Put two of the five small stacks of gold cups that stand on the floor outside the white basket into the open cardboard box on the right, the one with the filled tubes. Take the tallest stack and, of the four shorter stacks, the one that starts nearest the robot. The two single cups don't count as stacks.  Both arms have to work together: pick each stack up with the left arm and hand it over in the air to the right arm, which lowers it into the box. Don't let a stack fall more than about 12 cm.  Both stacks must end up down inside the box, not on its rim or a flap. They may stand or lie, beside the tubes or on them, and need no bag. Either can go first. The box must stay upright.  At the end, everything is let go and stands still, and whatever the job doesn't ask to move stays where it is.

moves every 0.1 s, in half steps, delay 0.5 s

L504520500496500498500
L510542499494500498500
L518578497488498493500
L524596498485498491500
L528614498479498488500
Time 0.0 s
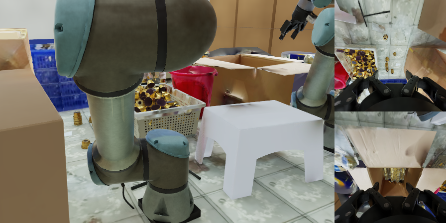C519 R655529614479587545413504451087 L443533494478588543411500454088

L532622498475498486500
L532628498473498486500
L530628498473498484500
L528630498473498486500
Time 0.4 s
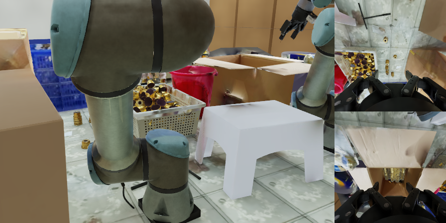C519 R655529614479587545413504451087 L445544493480591537412500453088

L528630498473498486500
L524630496475498486500
L524630498477498486500
L516620497481498489500
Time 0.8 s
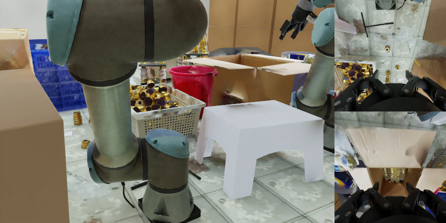C519 R655529614479587545413504451087 L452569493489597520412500452088

L514612499484498493500
L506588498492500495500
L504572498
L500538498
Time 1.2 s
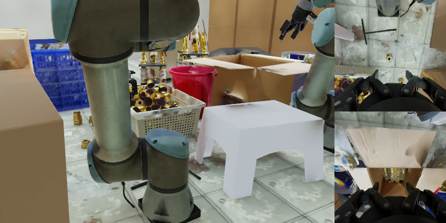C519 R655529614479587545413504451087 L456592492498600505413500451088

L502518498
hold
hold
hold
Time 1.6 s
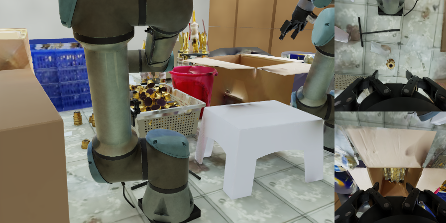C519 R655529614479587545413504451087 L457607492500600500413500450088

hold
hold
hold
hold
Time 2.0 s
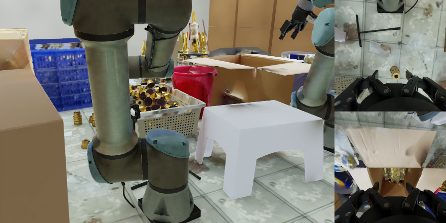C519 R655529614479587545413504451087 L457609492500600500413500450088

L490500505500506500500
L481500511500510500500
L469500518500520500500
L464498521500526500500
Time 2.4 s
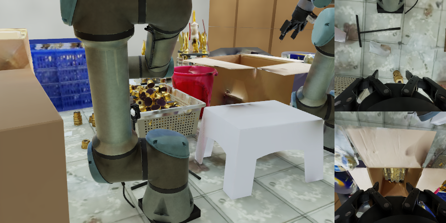C519 R655529614479587545413504451087 L457609492500600500413500450088

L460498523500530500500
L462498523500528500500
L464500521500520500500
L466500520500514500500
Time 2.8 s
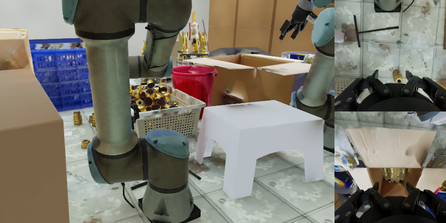C519 R655529614479587545413504451087 L455609493500600500411500455088

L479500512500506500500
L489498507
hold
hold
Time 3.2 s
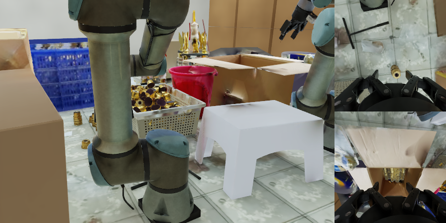C519 R655529614479587545413504451087 L448609497500600499404500471088

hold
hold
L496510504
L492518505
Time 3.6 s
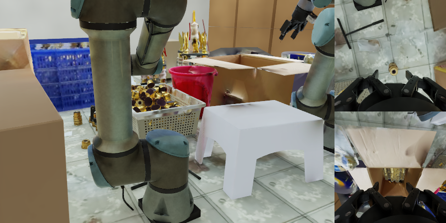C519 R655529614479587545413504451087 L445609499500600499403500474088

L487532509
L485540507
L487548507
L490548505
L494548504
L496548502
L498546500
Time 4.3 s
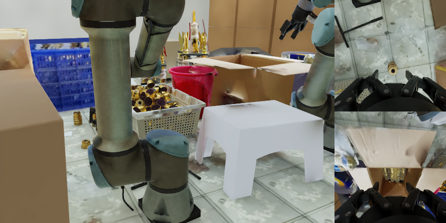C519 R655529614479587545413504451087 L443614500500600500403500474088

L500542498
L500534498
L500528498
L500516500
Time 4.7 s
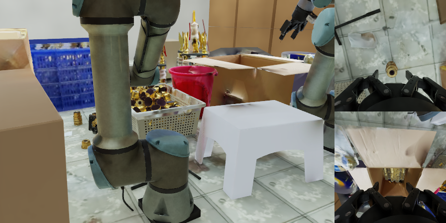C519 R655529614479587545413504451087 L442623501500600500403500474088

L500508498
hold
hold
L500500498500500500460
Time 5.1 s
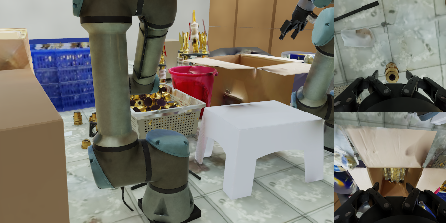C519 R655529614479587545413504451087 L442628501500600500403500474088

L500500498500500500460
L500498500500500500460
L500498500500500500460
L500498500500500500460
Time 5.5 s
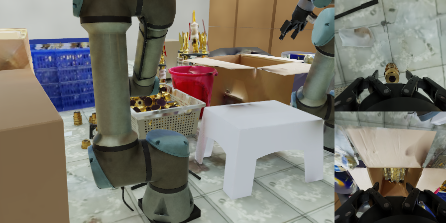C519 R655529614479587545413504451087 L442629501500600500403500474088

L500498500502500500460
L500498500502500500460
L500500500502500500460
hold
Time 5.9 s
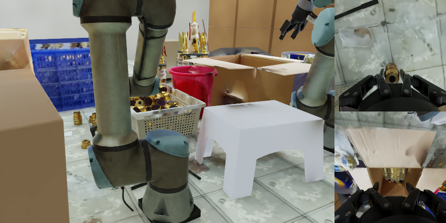C519 R655529614479587545413504451087 L442629501500600499403500474047

hold
R484502493500498500500 L500484500
R467502484500494502500 L500466500
R440504469502488504500 L502432500
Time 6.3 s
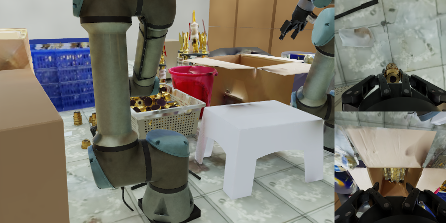C519 R655529614479587545413504451087 L442628501500600500403500474046

R427506462504486504500 L502412502
R409508455504482506500 L508384507
R403508453504480506500 L513372513
R399508450503476508500 L527366520
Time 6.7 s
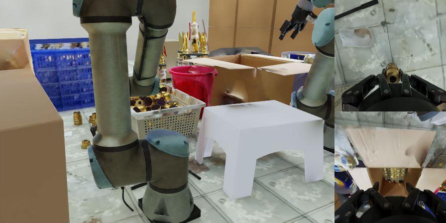C519 R653529613478587544414504449087 L442626501500600500403500474046

R400508448503476508500 L536372525
R402508449503474508500 L552378534500504494490
R400506448503474508500 L561384541501508486490
R399508450503472508500 L573394548502510478490
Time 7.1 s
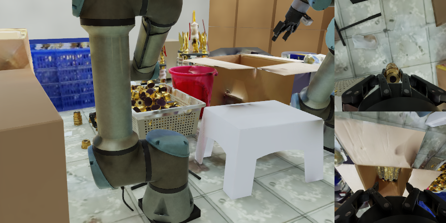C519 R638530605470585543419502441087 L443608502500600500403500474046

R399508450503472508500 L580402552502510476490
R399510450503472508500 L588412557502512476490
R400508448503472508500 L594420561502512476490
R400510448503472508500 L600428564502512474490
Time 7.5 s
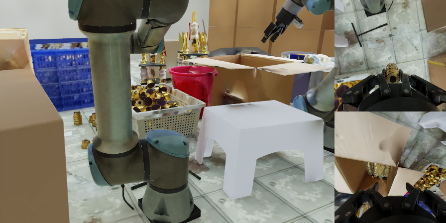C519 R620531596459582540430500429087 L451586507504600500403504476046

R400508448503472508500 L601432566502512472490
R400510448503472508500 L603438566502514470490
R400508448503472508500 L605442566504514470490
R402510449503474508500 L607448568502514472490
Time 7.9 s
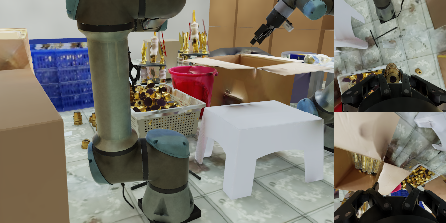C519 R602532587449579534443498418087 L466569517519598500403519483046

R400510448503474508500 L609452570502512472490
R400510448503474508500 L611458570502512472490
R400508448503474508500 L611462570502512472490
R401504451503476508500 L613464573502512474490
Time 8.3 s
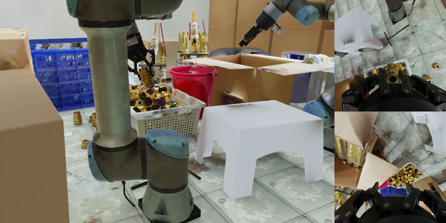C519 R584534578439575526459498409087 L485558528536593500407536491046

R402506449503478508500 L613466573502512474490
R407506453504480506500 L607474566502510478490
R413506455502482506500 L598478561501510480490
R432504467502486504500 L577482550501506486490
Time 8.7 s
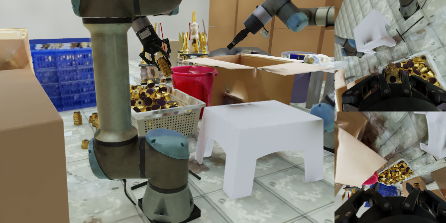C519 R564536568431571516476499403087 L507549543554584498416554499046

R446504472502490504500 L561484541501506490490
R471500486 L532492522
R486498495 L517498511
hold
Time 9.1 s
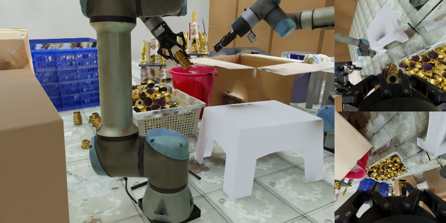C519 R550537560428568509487500401087 L523545553563577495423563504046

hold
hold
R486506501
R474516502
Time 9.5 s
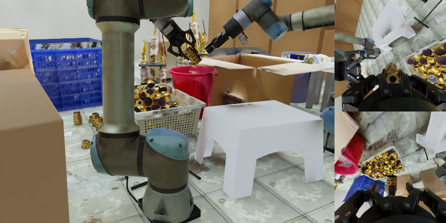C519 R543537557426567506491500400087 L531543558566574493426567507046

R458528503
R454534503
R454536503
R458534503
R466526501
R472522502
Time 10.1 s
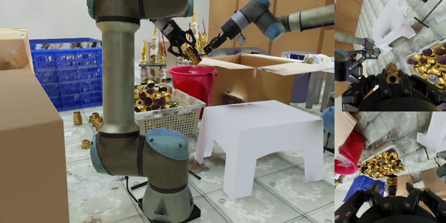C519 R539539557426567507491500400087 L531543558566574493426567507046

R486512501
R494506500
hold
hold
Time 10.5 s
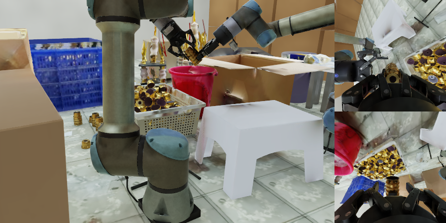C519 R532546558426567507491500400087 L531543558566574493426567507046

hold
hold
R500498500500500500460
R500498500500500500460
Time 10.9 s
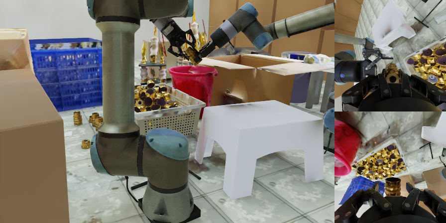C519 R530547558426567507491500400087 L531543558566574493426567507046

R502498500500500500460
R502498500500500500460
R502500500500500500460
R500500500500500500460
R500500500500500500460
R500500500500500500460
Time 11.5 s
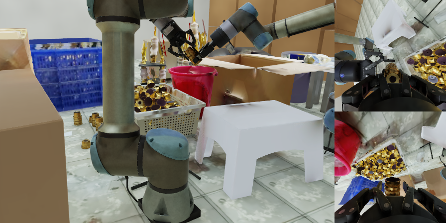C519 R530547558426567507491500400053 L531543558566574493426567507046

L498500500500500500517
L498498500500500500517
L498498500500500500517
L498498500500498500512
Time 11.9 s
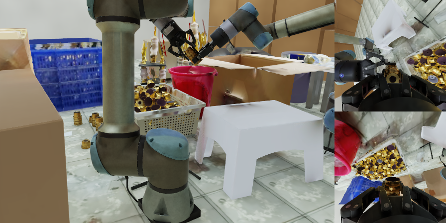C519 R530547558426567507491500400046 L531543558566574493426567507046

L488486501
L476472502
L456450503
L445440506
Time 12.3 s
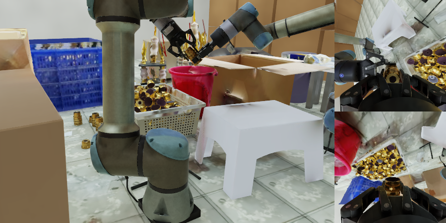C519 R530547558426567507491500400046 L531543558566574493426567507063

R516486499 L423450506502502502500
R532472498 L410464503504502506500
R561458515496506496490 L398496500503504512500
R576454532493510489490 L398514498503504514500
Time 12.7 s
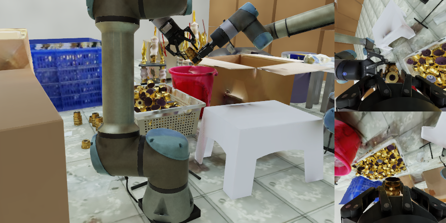C519 R530547558426567507491500400046 L528539558566574494426567506063

R588460563489518483490 L402536497503504516500
R588464581489522481490 L404542497505504518500
R585480601488526479490 L408550495505504518500
R580488606488526479490 L408556495503504518500
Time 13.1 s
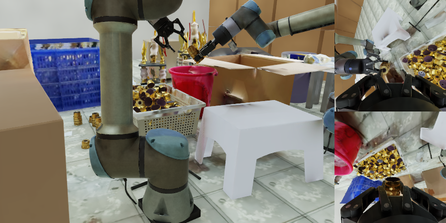C519 R535543558426567507491500400046 L513532559564577494424564508063

R572498612486526477490 L412560493503504518500
R570500611486528477490 L414562496503504520500
R568502613486530475490 L414564494504504522500
R570504613484530475490 L414564494504504522500
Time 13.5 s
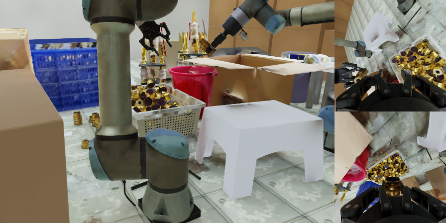C519 R551537571436576511477494403046 L495539558555583494417555511063

R568506615484530473490 L414564494504506522500
R570506615484532473490 L414560494505506520500
R568504615484532473490 L414562494505506520500
R570504613484532475490 L414564494505504520500
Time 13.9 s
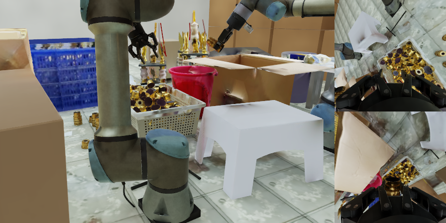C519 R563536591450585513460491409046 L480551557544590494412544514063

R568504615484530475490 L414564494505504520500
R570506613486528475490 L414564494503504520500
R568506615486528477490 L414566494503504520500
R570506613486526477490 L416566496503504520500
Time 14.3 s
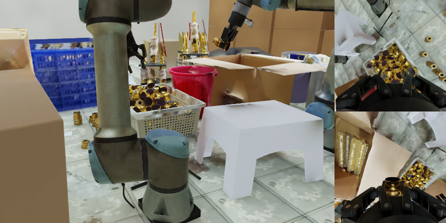C519 R576537611467594513441491420046 L465562556532595495407532518063

R568508613486526479490 L418568494505504518500
R570510613488524479490 L420570494503506518500
R566524611489520485490 L422574492503504516500
R564536609493514487490 L426576495503504516500
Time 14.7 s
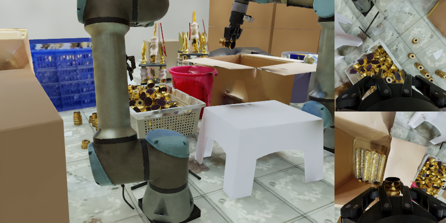C519 R588538632484598508427494432046 L450574555519598497404519521063

R557562596496506494490 L432580495503502514500
R552580586 L438584495501504512500
R539604565 L452584496502502506500
R530618550 L466582497
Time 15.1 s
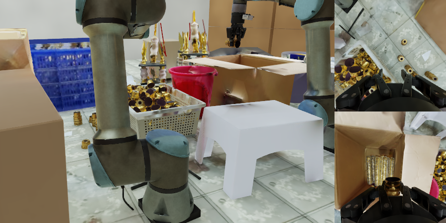C519 R600539652497600502417499445046 L435586554507600498403508525063

R518630527 L484568499
R511632517 L494556500
R504634504 L500530498
R502634502 L500514500
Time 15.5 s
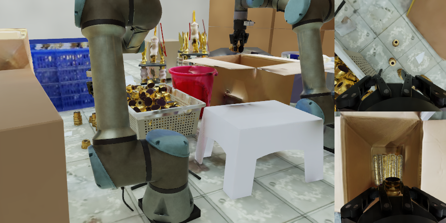C519 R610552668500600501415500447046 L424601553500600500404500526063

R502634500
R502634500
R502624500
R500616500
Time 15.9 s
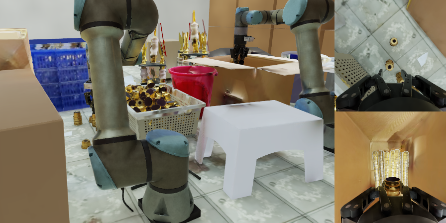C519 R612575672500600500415500447046 L422612553500600500403500526063

R500594500
R500580498
R500558498
R500548498
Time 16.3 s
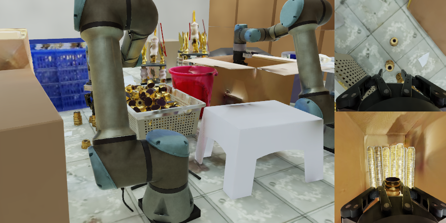C519 R612598672500600500415500447046 L422612553500600500403500526063

R500534500
R502528498
R500516498
R500508498
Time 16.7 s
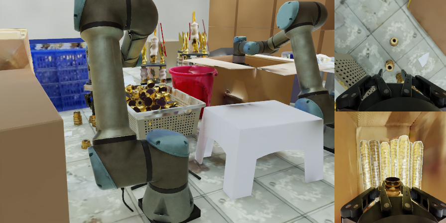C519 R612613672500600500415500447046 L422612553500600500404500526063

hold
hold
R500502500498500500540 L500510498500500500525
R500502500498500500540 L502520496500500500525
